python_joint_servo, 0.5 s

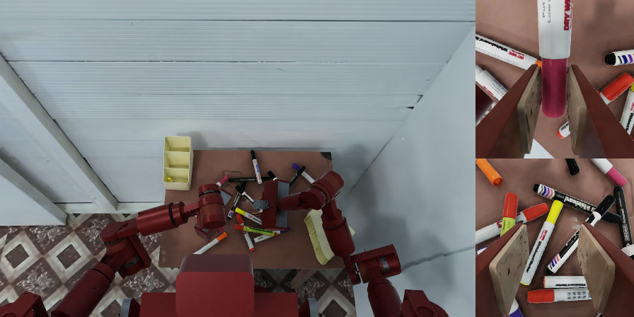R joints 142 -85 -112 -93 45 107 -47, 393 -101 117, 20 46 -87, 98 -8 18, 30. L joints 25 109 -21 -73 -54 105 -138, 346 25 79, -4 -5 -100, 84 -54 -1, 14. Camera -1 -21 1282, 44 -1 -90, 0 -100 1
right.servo_j([2.486, -1.476, -1.961, -1.624, 0.786, 1.864, -0.819])
right.gripper.move(0.030)
left.servo_j([0.434, 1.895, -0.370, -1.272, -0.936, 1.840, -2.406])
left.gripper.move(0.014)

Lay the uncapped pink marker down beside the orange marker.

right.gripper.move(0.031)
left.servo_j([0.352, 1.850, -0.258, -1.279, -1.046, 1.778, -2.078])
left.gripper.move(0.000)
